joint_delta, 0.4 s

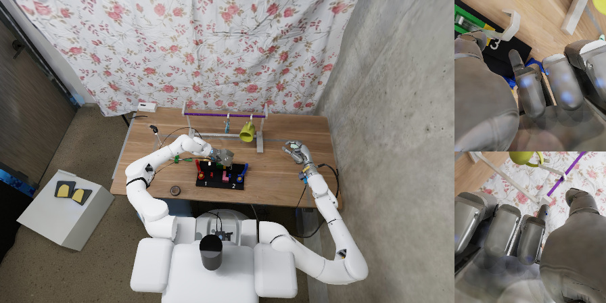R joints -116 -60 45 -126 50 -2 -1, 488 -316 348, 42 86 -29, -82 49 30, 28, tips -62 -142 236, -58 -178 236, -29 -143 139, -8 -144 135, 11 -149 126. L joints -6 44 72 -99 85 -51 4, 509 6 124, 60 4 -80, -2 -100 -7, 32, tips -65 146 221, -65 190 223, -33 154 124, -12 156 120, 8 162 113. Camera -193 -43 1420, 51 2 -86, 5 -100 0

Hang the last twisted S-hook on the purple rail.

R500500500500500500500502t500499500i500501500r500500500 L501489508525521507523499r500500500
